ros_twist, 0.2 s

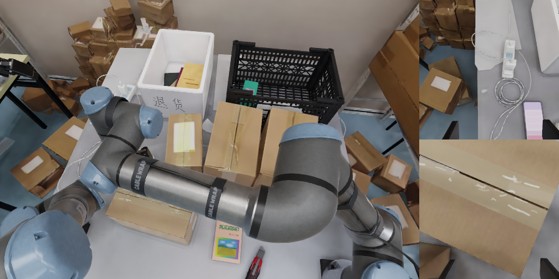R 224 250 176, -19 -7 -98, -30 95 -1, 87. L 378 557 426, 47 0 -88, 0 -100 0, 88. Camera -42 -47 902, 51 7 -86, 14 -99 0

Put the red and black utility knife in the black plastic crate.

right_twist: {linear: {x: -0.003, y: -0.002, z: -0.054}, angular: {x: 0.00, y: 0.00, z: 0.00}}
right_gripper: {position: 0.087}
left_twist: {linear: {x: 0.000, y: 0.000, z: 0.000}, angular: {x: 0.00, y: 0.00, z: 0.00}}
left_gripper: {position: 0.088}
